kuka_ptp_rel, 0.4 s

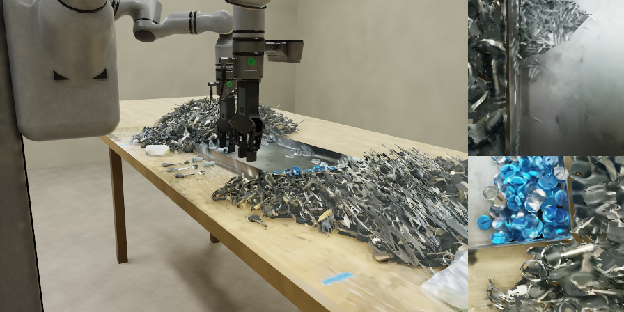R joints 44 69 -113 -110 -100 -100 240, 266 -236 96, -1 -1 -100, -2 -100 1, 26. L joints -71 -101 111 45 122 89 -222, 414 131 22, 1 0 -100, 5 -100 0, 41. Camera -143 -946 298, 46 85 -25, 88 -47 0

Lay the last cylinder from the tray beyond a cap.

R: GRIP(26.3)
L: PTP_REL {A1 0.51, A2 -0.11, A3 0.15, A4 0.55, A5 0.19, A6 -0.32, A7 0.09}
L: GRIP(21.5)
